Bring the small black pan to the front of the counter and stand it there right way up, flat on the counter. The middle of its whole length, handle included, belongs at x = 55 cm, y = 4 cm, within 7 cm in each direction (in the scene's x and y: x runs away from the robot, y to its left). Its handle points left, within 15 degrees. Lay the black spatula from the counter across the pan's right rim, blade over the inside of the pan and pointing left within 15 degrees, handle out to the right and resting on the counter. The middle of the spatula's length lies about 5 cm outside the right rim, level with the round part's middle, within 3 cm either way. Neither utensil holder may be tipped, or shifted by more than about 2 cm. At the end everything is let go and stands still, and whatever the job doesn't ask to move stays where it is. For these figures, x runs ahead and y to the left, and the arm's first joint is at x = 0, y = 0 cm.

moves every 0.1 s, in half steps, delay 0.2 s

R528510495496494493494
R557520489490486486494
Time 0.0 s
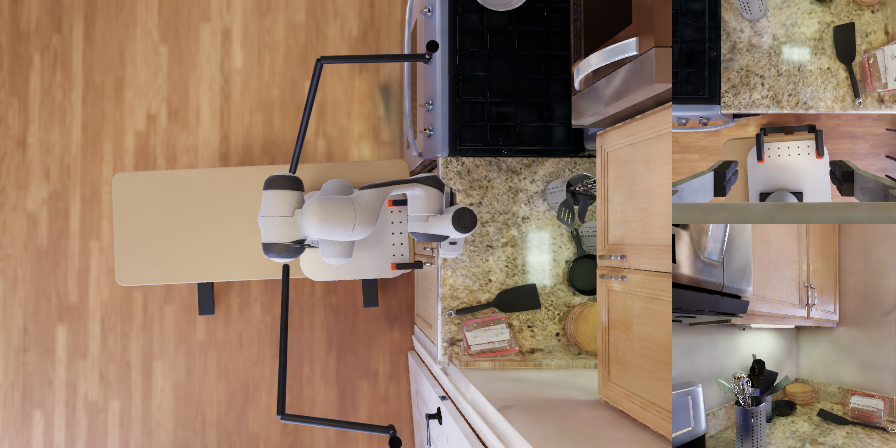C588 R589923261501600498500498400079e474838262

R563526487488484487500
R572538484486480487496
R584544481484478486500
R580540480484478486500
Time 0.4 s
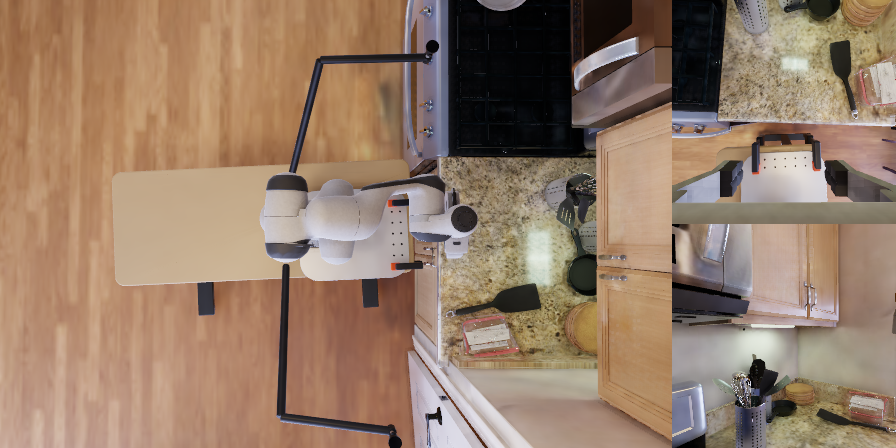C588 R595924260509599496504495400070e477836263

R587542478484478486500
R593542477483476484500
R585538479484478486500
R588540480484478486492
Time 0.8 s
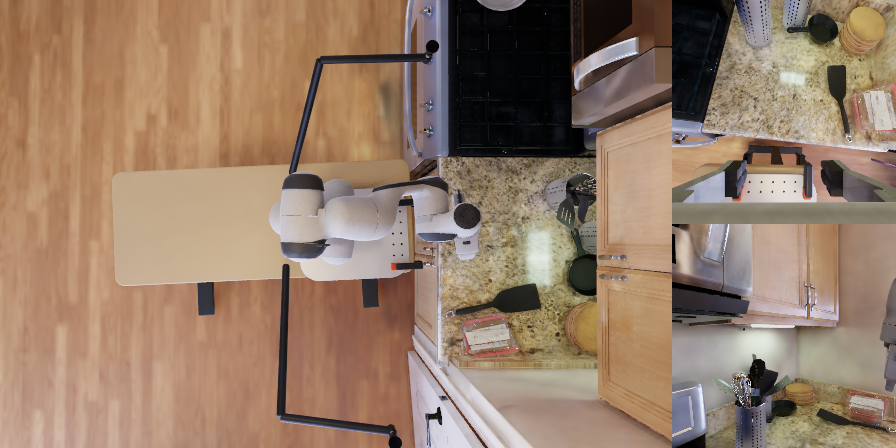C588 R606928258519598490513487402064e487833263

R588540482484478486492
R587538483486478485500
R565532487489484491506
R555530489492488492496
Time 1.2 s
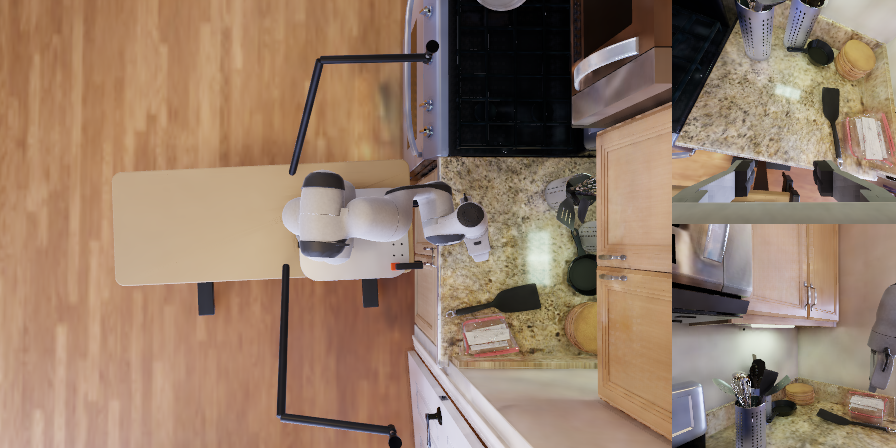C588 R617932255530594485521478405052e499831263

R549526491492490492500
R548524493494492491500
R542522495496492493500
R538522496496494495500
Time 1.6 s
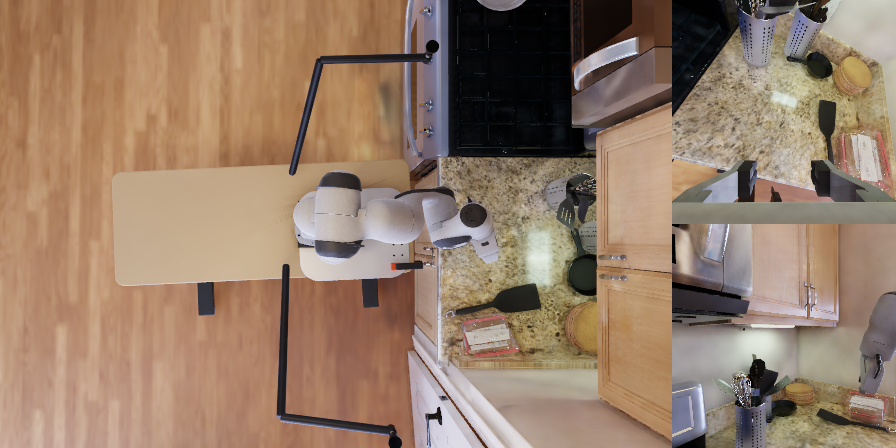C588 R625935253536592483527472408047e508830263

R534520495496494495500
R532518495496496495500
R530518496496496495500
R529518498496496495500
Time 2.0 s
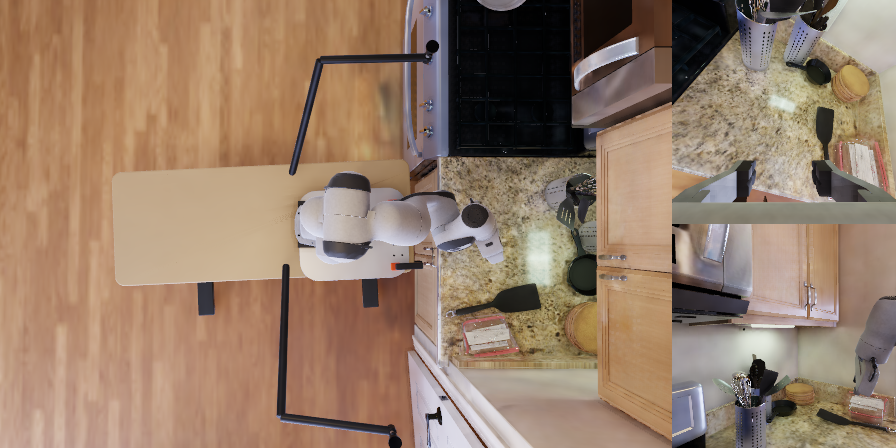C588 R629936252539590482529469410048e513831263

R525518500
R518516499
R515514500
R511510501
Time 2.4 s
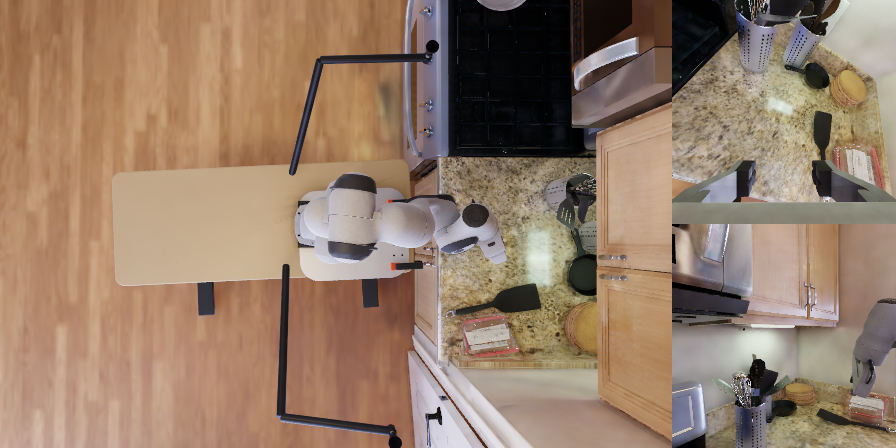C588 R631937252541589481531466411048e516831262

R511510501
R509510502
R509510502
R508510500
R508510500
R508510500
R508510500
R509510502
R506510500
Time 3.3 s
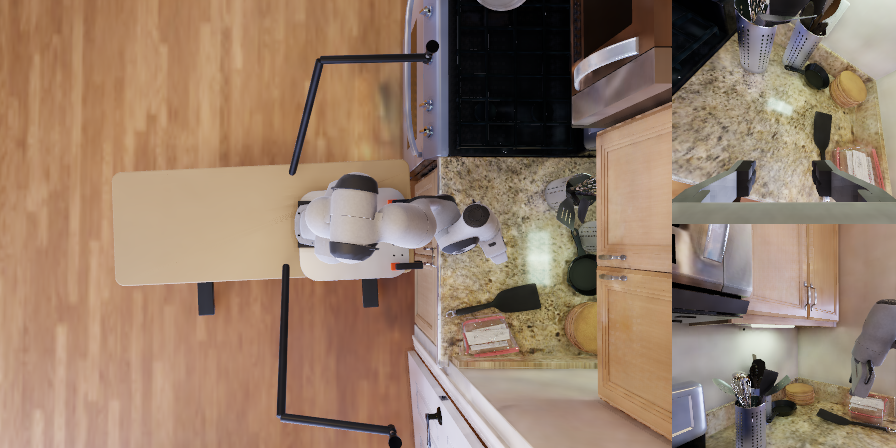C588 R632937252542589481531466411048e517831262

R506508500
R504506501
R504502501
R502502501
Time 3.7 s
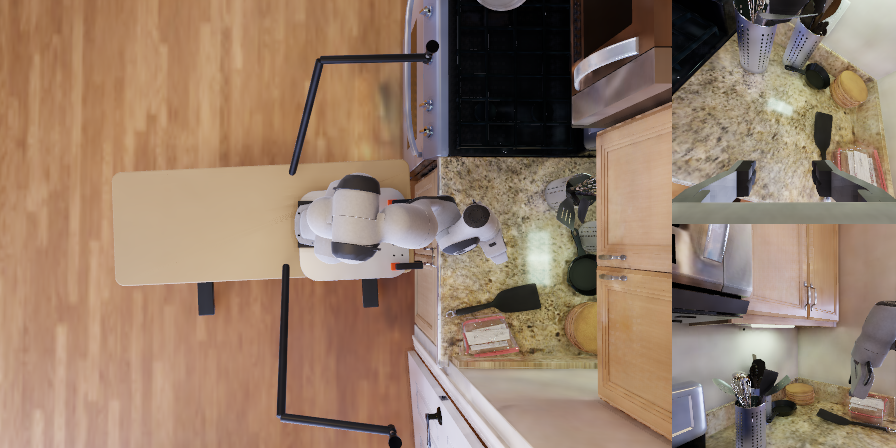C588 R633938252542589481531467411048e518831262

hold
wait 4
R525520491498492501500
R545538484494482502500
R560552477492478502500
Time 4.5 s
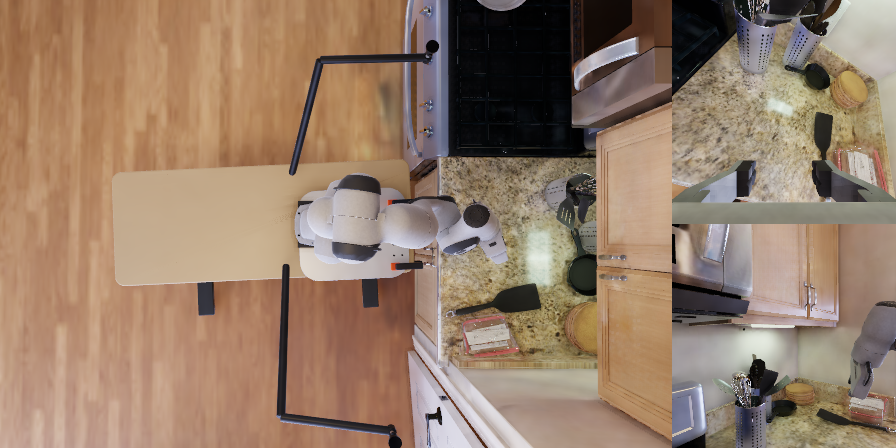C588 R633939252542589481531466411048e520831262

R571564472490474503493
R578568468490472503493
R584568467490472503500
R588564466490472503500
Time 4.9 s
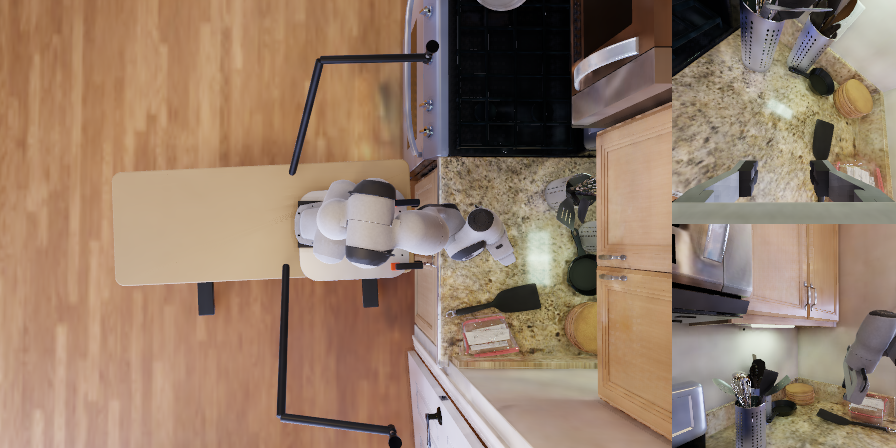C588 R640945249544588482541463417040e529834258

R592560465488468501500
R592554465486466502500
R596550464486466502496
R597548461486466502500
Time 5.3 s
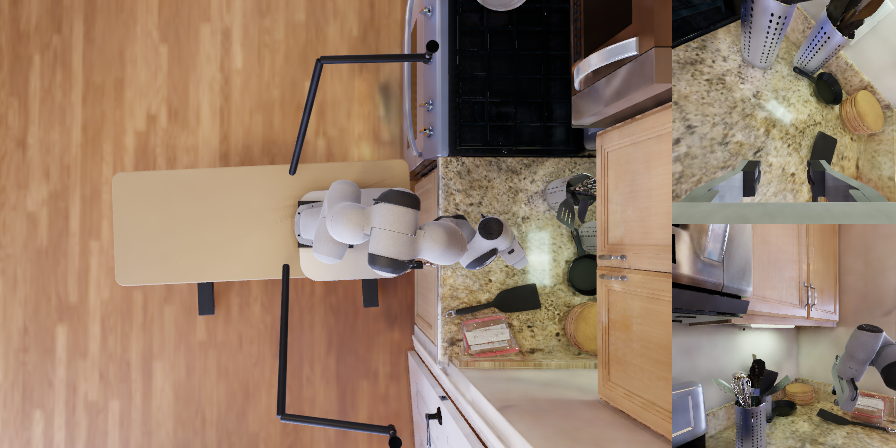C588 R650954245545588484552460424040e544840253

R598544463485466500500
R600542465485466500500
R601540466485464500500
R601538466485464500500
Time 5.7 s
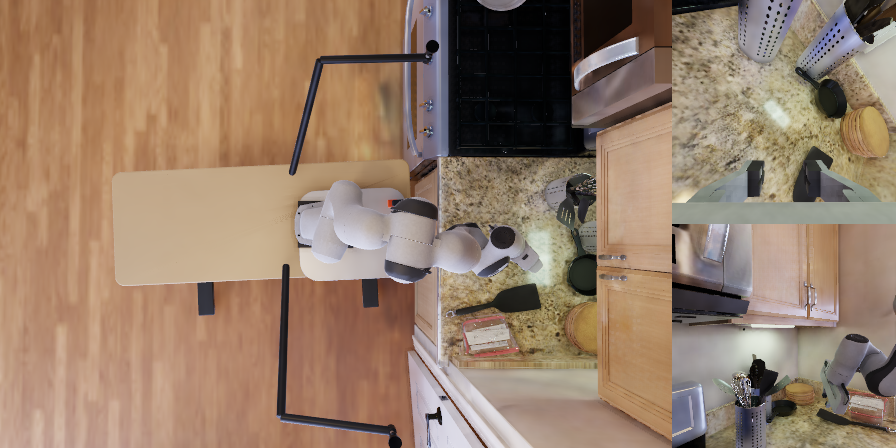C588 R662961240546587485563456436033e555848248

R602536464486466502500
R604536462486466502500
R604534462486468502500
R604534463486468504500
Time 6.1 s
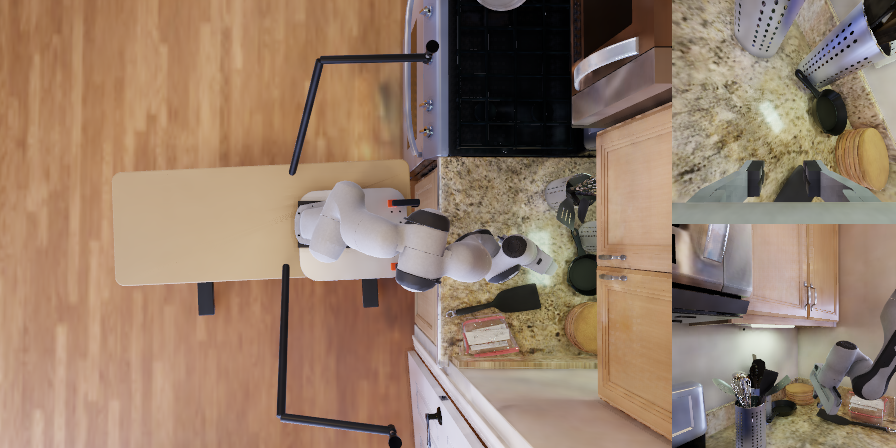C588 R675967235549586488572452450033e564857241

R605536465485468504500
R605536465485468504500
R605536467485468504500
R605538467486468504500
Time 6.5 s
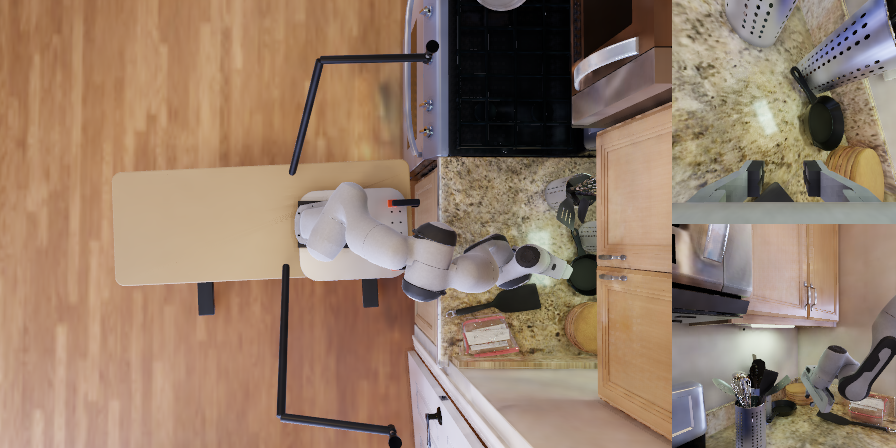C588 R688971229551586491579450465033e570869234

R599536469486470504500
R579530479491476505500
R567534486493482504500
R554534494495488504500
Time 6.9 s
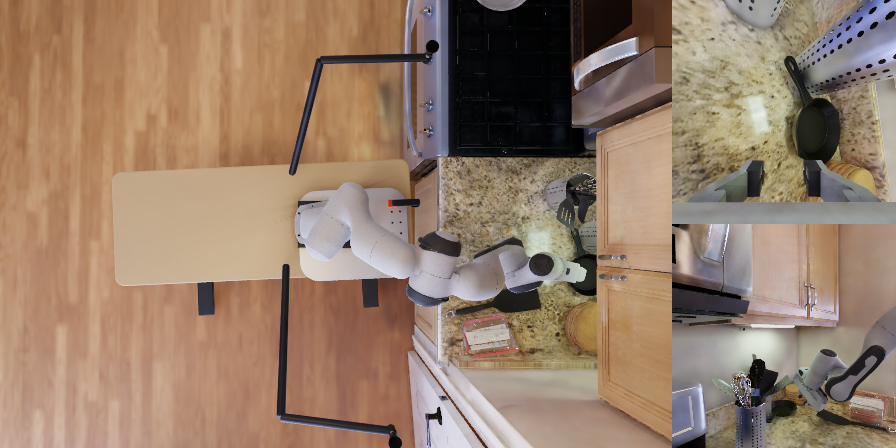C588 R700976224551585492583448480033e575882229

R548532500497490503500
R542530503497492505500
R537524507497492505500
R533518508495492505500
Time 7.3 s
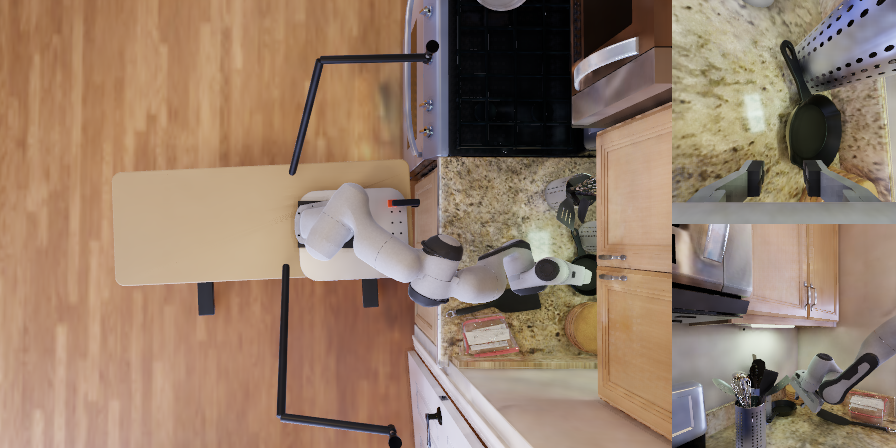C588 R706981221552585493584448485033e578891227

R530514511495492505500
R528512511497492505500
R526512512497492505500
R524512512497492505500
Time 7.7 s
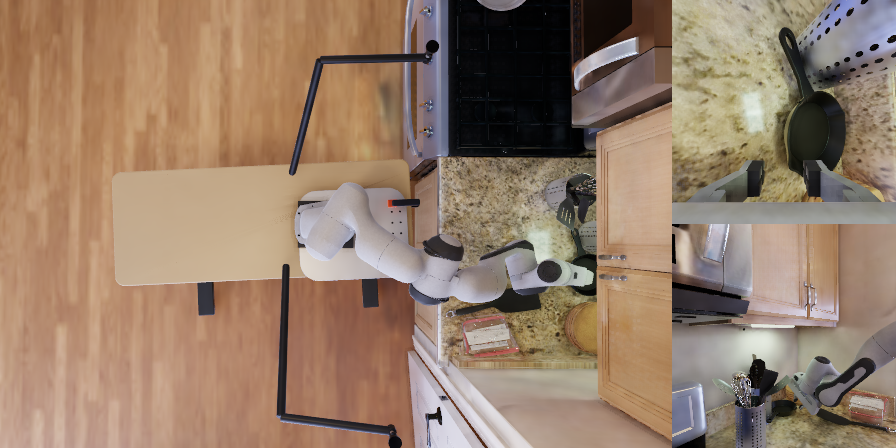C588 R709984220552585494584448486033e579897227

R520508513497494505500
R516504514497494505500
R515498517497494505500
R513496517497494505500
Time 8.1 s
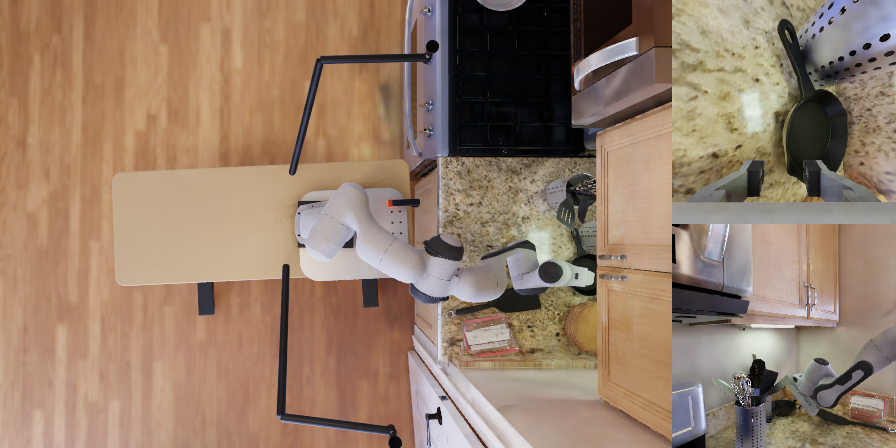C588 R711986220552585494584447487033e580901228

R511494516497494505500
R509496516498494507500
R509496516498494507500
R509496518498494507500
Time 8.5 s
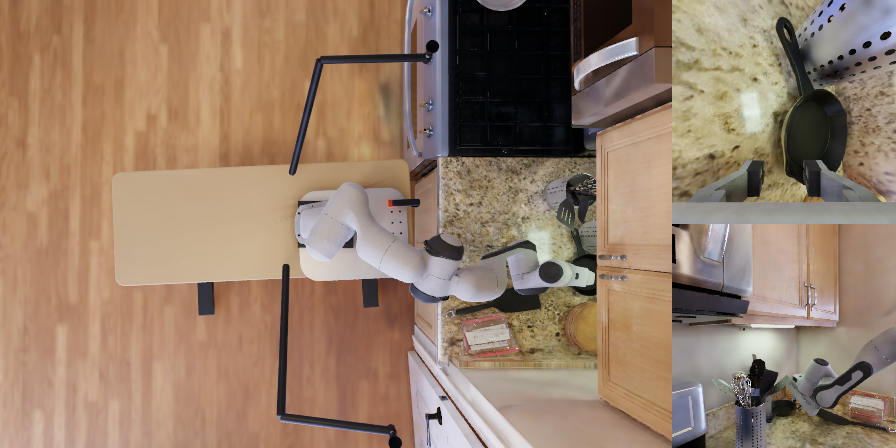C588 R712987220553585494584447487033e580901228

R509496518497494505500
R509496518497494505500
R509498518497494505500
R509498516497494505500
R509498516497494505500
R509496516497494505500
R522512513498494509500
R532526512499492513500
R533526514499492513500
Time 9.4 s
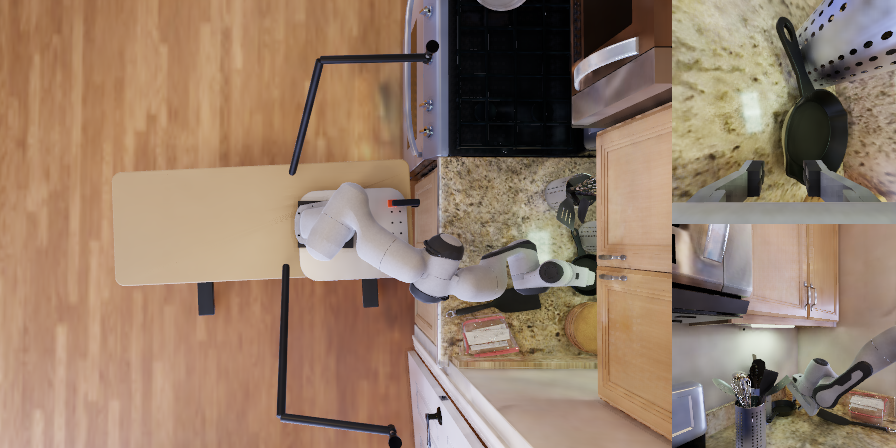C588 R712987220552585494584448487033e580902228

R535532515498494509496
R535532515499494504500
R531528516499494504500
R529524517499494502500
